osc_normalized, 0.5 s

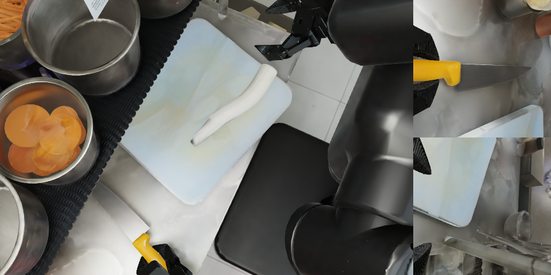R 272 -222 129, 80 12 -58, 15 -99 0, 95. L 265 354 33, 64 -24 -73, -35 -94 0, 30. Camera 150 294 1017, 12 -24 -96, -90 -44 0

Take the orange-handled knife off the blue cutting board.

[0.000, 0.000, 0.000, 0.000, 0.000, 0.000, -1.00, 0.000, 0.002, -0.081, 0.000, 0.000, 0.000, 1.00]
